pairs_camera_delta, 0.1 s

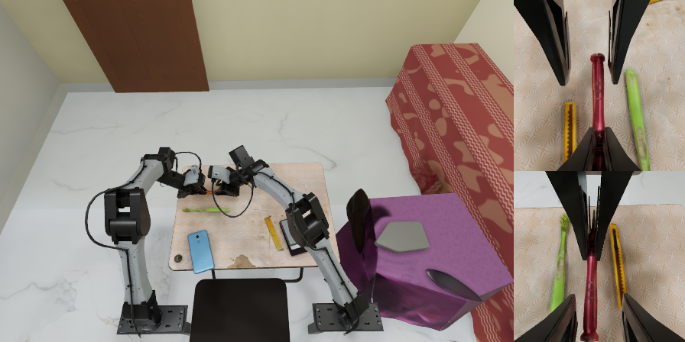R -150 69 1033, -74 36 57, 0 -84 54, 36. L -208 78 1038, 75 38 54, -3 84 -54, 9. Camera 983, -1 -55 -83

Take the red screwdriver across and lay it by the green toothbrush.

R: position x=+13 y=-2 z=-6 rotation rx=-0.6 ry=+0.5 rz=-0.3 grip=+1 | L: grip=-9
